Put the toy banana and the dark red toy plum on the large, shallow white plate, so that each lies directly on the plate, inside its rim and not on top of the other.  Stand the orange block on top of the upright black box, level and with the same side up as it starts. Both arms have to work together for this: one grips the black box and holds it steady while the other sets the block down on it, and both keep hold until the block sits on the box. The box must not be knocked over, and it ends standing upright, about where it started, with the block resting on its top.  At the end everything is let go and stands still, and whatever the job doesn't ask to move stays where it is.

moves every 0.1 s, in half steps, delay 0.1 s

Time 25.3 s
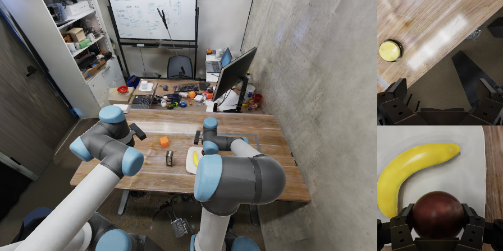C548 R528723393500600500521500598053 L433664347499600499570500428085

hold
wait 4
R503510499
R503522499
R503534499
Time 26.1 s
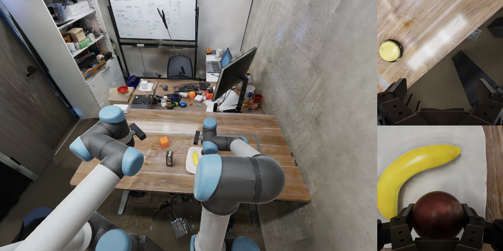C548 R528724393500600501521499598053 L433664347499600499570500428085

R501542498
R501546498
R502548497
R500546496
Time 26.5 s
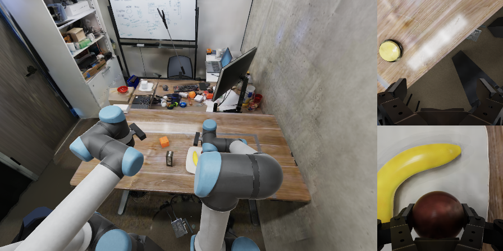C548 R528729394500600501521499598053 L433664347499600499570500428085

R500542496
R500534496
R500528496
R500520496497500501522
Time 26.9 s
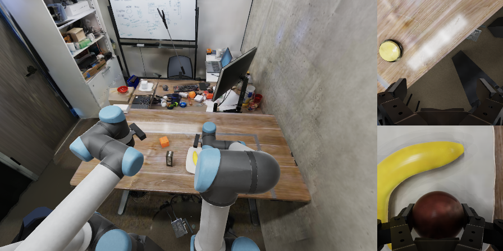C548 R528733394500600501521499598053 L433664347499600499570500428085

R500516496497500501522
R500510496497500501522
R500508496498500499522
R502492497500500500522
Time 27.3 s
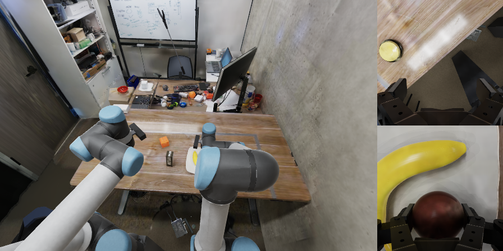C548 R528735393500600500521500598065 L433664347499600499570500428085

R501480498500500500509
R501468498
R501458498
R500452500500500500510
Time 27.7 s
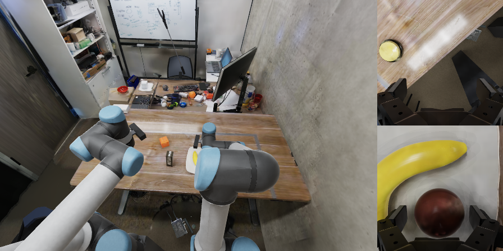C548 R528733393500600500521500598075 L433664347499600499570500428085

R500448500500500500510
R502446501500500500510
R502444501500500500510
R502444501500500500506
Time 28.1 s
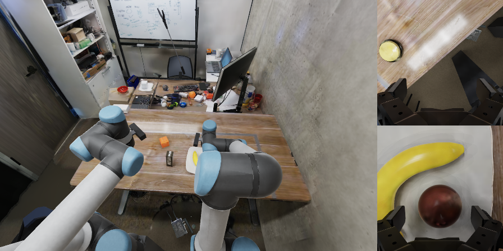C548 R528728393500600499521501598085 L433664347499600499570500428085

R502444501
R502456501
R502468501
R502480501
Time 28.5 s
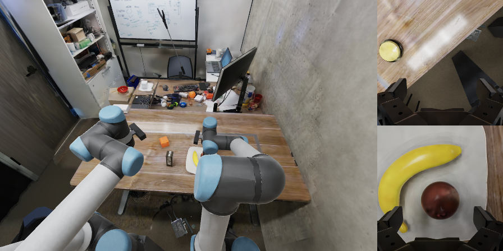C548 R528722393500600499521501598085 L433664347499600499570500428085

R501486503
R501492503
R502496501
R500498500
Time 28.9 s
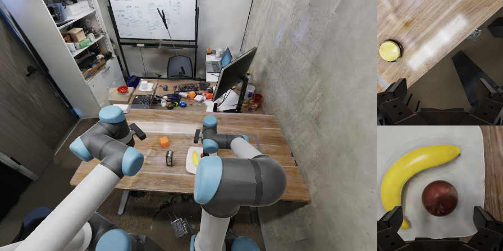C548 R528721393500600499521501598085 L433664347499600499570500428085

hold
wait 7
R494506499501500503500
R477512495501498510500
R453520492502498523500
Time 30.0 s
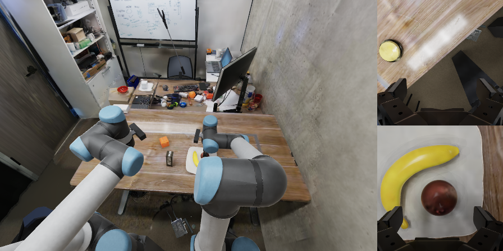C548 R527720393500600500521500598085 L433664347499600499570500428085

R424528486503496537500
R394532482505496553500
R371528477508494564500
R352520472510494575500
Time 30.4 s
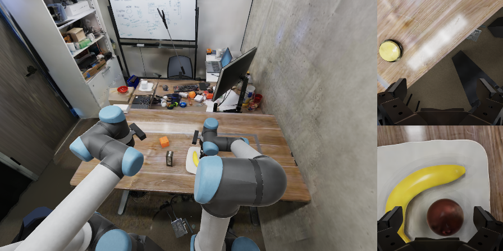C548 R518724391483599502519502598085 L433664347499600499570500428085

R343506469512494580500
R340488467513494586500
R346472464515494587500
R358456464516494585500
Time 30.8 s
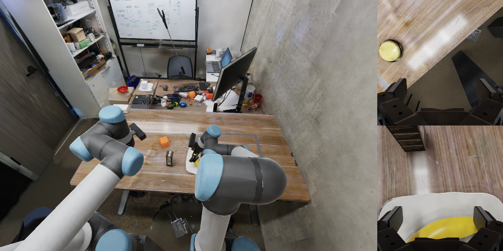C548 R498724388451587506516503599085 L433664347499600499570500428085

R375446463516494578500
R396442466514494569500
R419444471512496557500
R443456479509498543500
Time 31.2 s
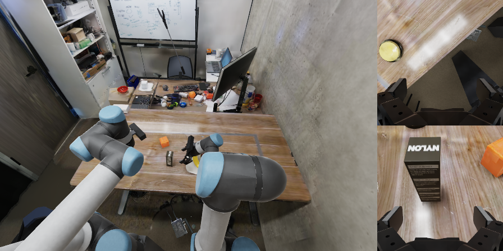C548 R484718384426567509513501599085 L433664347499600499570500428085

R465470485507498528500
R480482490504500517500
R490492496502500508500
R497496498
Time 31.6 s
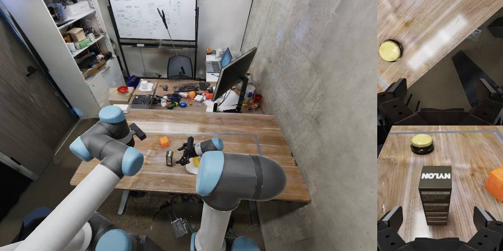C548 R479714382419558510512500599085 L433664347499600499570500428085

hold
hold
hold
L505502508
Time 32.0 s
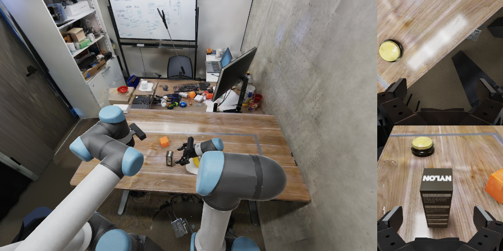C548 R479714382419557510513500599085 L433664347499600499570500428085

L514510530502502497500
L530522566502506492500
L549538608505510489500
L563558649506514483500
L573582686508516479500
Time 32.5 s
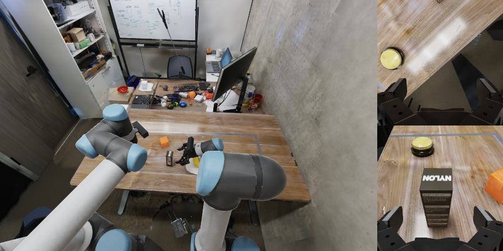C548 R479714382419557510513500599085 L437667356503600500568498427085

L577608714512520477500
L560590673509516482500
L554610683512518481500
L548632689513518480500
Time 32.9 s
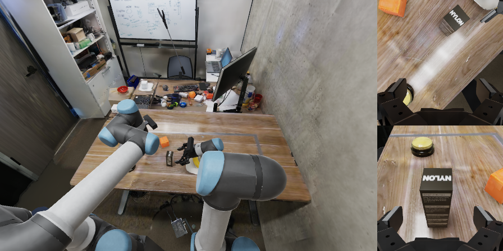C548 R479714382419557510513500599085 L445679379511599504562496422085

L543660705516520477500
L530632662513516482500
L522648659516518482500
L512656648518518483500
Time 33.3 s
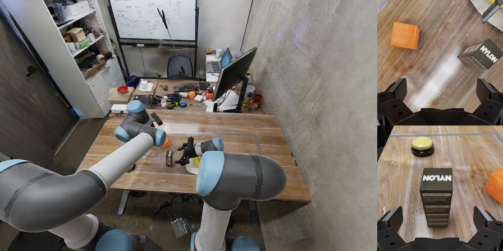C548 R479714382419557510513500599085 L450696400520598508556495417085

L505666644518518483500
L499664631518518485500
L495648607516516486500
L494614578512512491500
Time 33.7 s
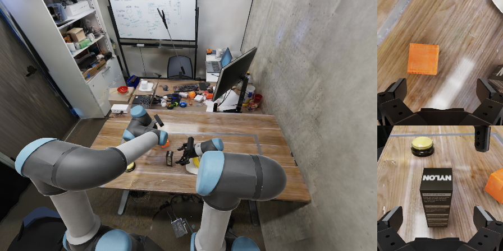C548 R479714382419558510513500599085 L451715417527595513549498413085

L495576551509508494500
L497544528505504496500
L498524515
L498512508
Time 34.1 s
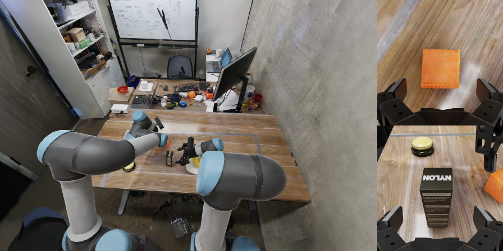C548 R479714382419558510513500599085 L450723423530594516546500411085

L498506503
L498502503
hold
hold
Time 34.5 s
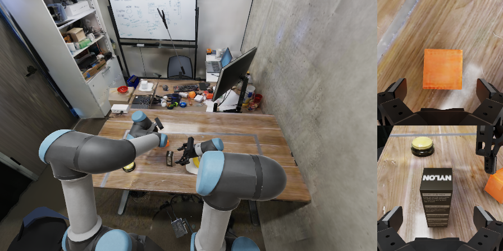C548 R479714382419558510513500599085 L450724424531594516546500411085

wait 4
R491508499500502500500 L507510500
R482516498500506500500 L515518502500504500500
R475524499500508500500 L520528503
R468530499500510500500 L523534505
R465532500500508500500 L523538505
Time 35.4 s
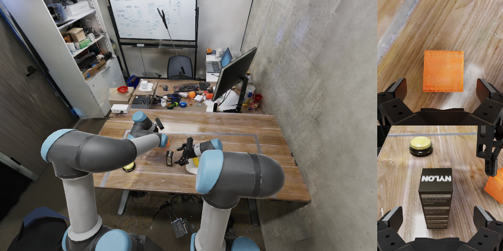C548 R477716382419558512515500599085 L451726424531594515545500411085

R462532500 L522540506
R461532502 L521542508
R461532502 L519544507
R463528503 L517540506
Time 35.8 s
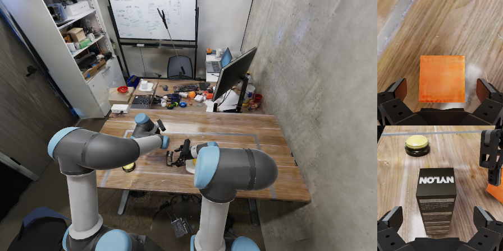C548 R473720382419558514517500599085 L454731425531594515545500410085

R466526505 L516538505
R476518504 L511526505
R485512502 L508518502
R492506502500500500460 L506510501499502502460
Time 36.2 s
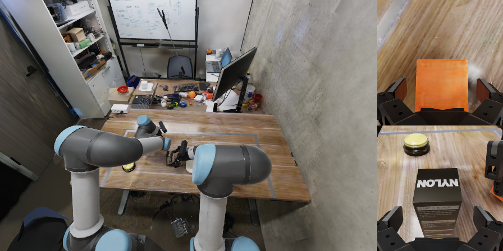C548 R469722383419558514517500598085 L455735425531594515545500410085

R494504501500500500460 L504506500499502502460
R497502501500500500460 L504502500500502500460
hold
R500500500500500500460 L503502499500500500460
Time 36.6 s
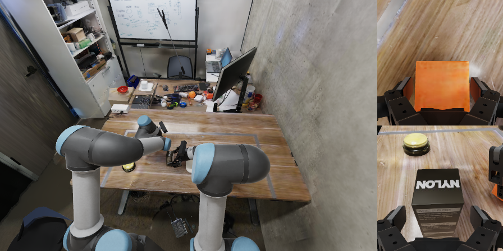C548 R468723383419557514517500599063 L455736425531594515544500410056

R500500500500500500460 L502500501500500500460
R500500500500500500460 L502500501500500500460
R500500500500500500460 L500500500500500500460
R500500500500500500460 L501502498500500500460
